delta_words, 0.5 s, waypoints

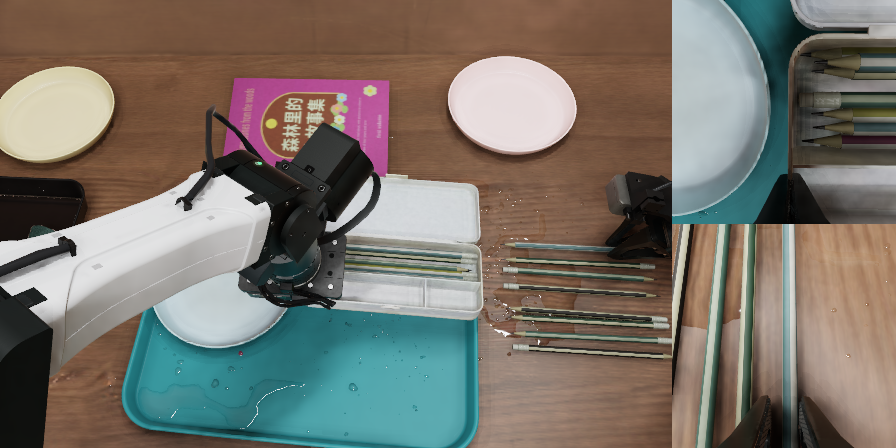R 330 717 391, -59 81 3, 8 2 100, 15. L -64 638 313, 0 97 23, 100 2 -9, 2. Camera 729, -3 85 52, 100 4 0

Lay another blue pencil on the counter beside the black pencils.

R left 34 up 110 near 10 tipaway 12 cw 1 tipright 4 open 11 L right 0 tipaway 0 close 2
